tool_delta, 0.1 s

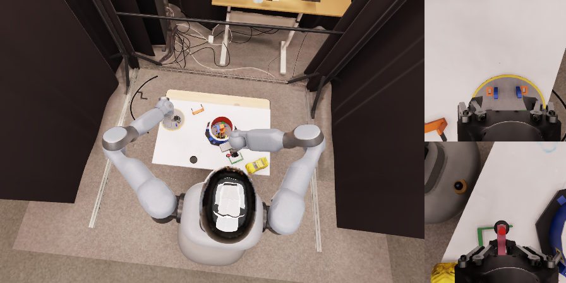R 144 1324 349, 0 100 -1, -33 1 95, 14. L -248 1330 570, -1 99 13, -99 1 -10, 71. Camera 1400, 1 95 31, 100 -1 0

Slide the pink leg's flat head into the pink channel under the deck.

R500500500500500500486 L499507507500500498501
